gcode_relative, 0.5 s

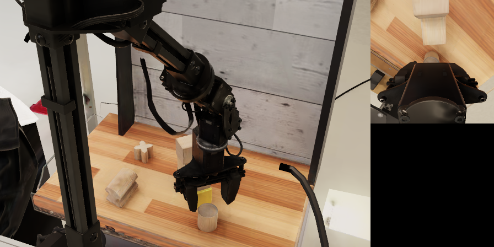R 227 -45 57, 0 1 -100, 64 -77 -1, 46. Camera -234 -191 541, 75 29 -60, 37 -93 0

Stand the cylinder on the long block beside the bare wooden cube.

G91 G1 X-0.4 Y0.5 Z-28.8 A0.0 B0.0 C0.0 S46.8
